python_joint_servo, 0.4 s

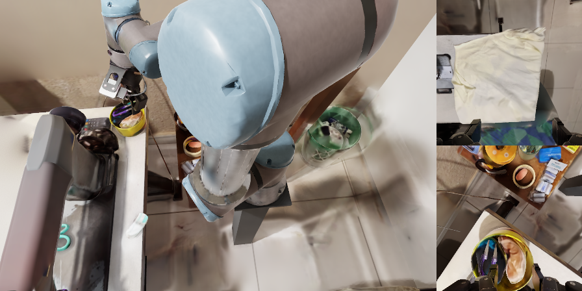R joints 30 -97 133 -127 -78 -95, 349 -512 109, 20 8 -98, -57 82 -5, 46. L joints 71 -126 113 -102 -81 -15, 376 337 413, 46 1 -89, 2 100 3, 87. Camera 142 14 765, -4 -49 -87, -99 10 -1
right.servo_j([0.519, -1.694, 2.317, -2.223, -1.361, -1.653])
right.gripper.move(0.046)
left.servo_j([1.238, -2.192, 1.965, -1.782, -1.406, -0.257])
left.gripper.move(0.087)

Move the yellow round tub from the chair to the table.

right.servo_j([0.445, -1.677, 2.309, -2.206, -1.256, -1.641])
